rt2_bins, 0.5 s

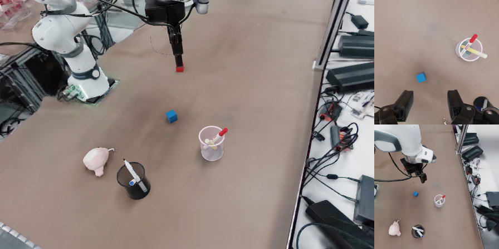R 552 -65 334, -2 1 -100, 56 -83 -2, 51. Camera 902 -625 751, -36 57 -74, 90 43 -11

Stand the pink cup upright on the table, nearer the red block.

0 146 114 92 127 125 173 76
